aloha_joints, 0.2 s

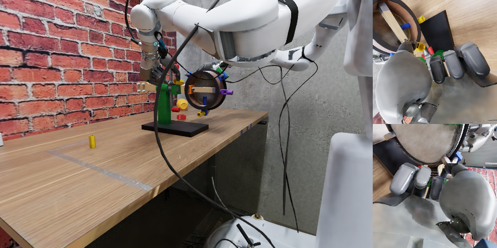R joints -35 -54 -22 -118 68 -47 3, 529 -41 248, -20 96 -21, -65 3 76, 0, tips -53 -160 221, -56 -165 222, -30 -140 134, -6 -137 139, 10 -146 127. L joints 33 46 14 -111 4 33 -64, 502 142 226, -49 -62 -61, 78 0 -62, 15, tips -55 158 215, -56 184 217, -28 153 120, -7 157 116, 12 161 110. Camera 28 820 242, 52 -83 -22, -85 -53 0
[0.579, 0.807, 0.243, -1.929, 0.064, 0.580, -1.119, 0.16, -0.055, 0.158, 0.215, -0.056, 0.184, 0.217, -0.028, 0.153, 0.120, -0.007, 0.157, 0.116, 0.012, 0.161, 0.110, -0.608, -0.940, -0.392, -2.055, 1.184, -0.818, 0.048, 0.00, -0.053, -0.160, 0.221, -0.056, -0.165, 0.222, -0.030, -0.140, 0.134, -0.006, -0.137, 0.139, 0.010, -0.146, 0.127]

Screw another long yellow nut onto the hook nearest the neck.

[0.520, 0.776, 0.263, -1.870, 0.018, 0.709, -1.148, 0.00, -0.056, 0.158, 0.215, -0.055, 0.183, 0.217, -0.028, 0.153, 0.120, -0.007, 0.157, 0.116, 0.012, 0.161, 0.110, -0.608, -0.940, -0.392, -2.055, 1.184, -0.818, 0.048, 0.00, -0.053, -0.160, 0.221, -0.056, -0.165, 0.221, -0.030, -0.140, 0.134, -0.006, -0.137, 0.139, 0.010, -0.146, 0.127]
